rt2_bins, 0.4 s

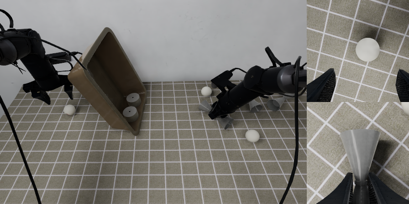R 440 -183 27, 31 26 -92, 62 -79 -2, 17. L 464 338 101, 14 4 -99, 26 -96 -1, 65. Camera 17 20 535, 69 1 -72, -1 -100 -3

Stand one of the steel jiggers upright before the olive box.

0 135 137 158 92 121 172 255 128 128 128 128 128 128 87
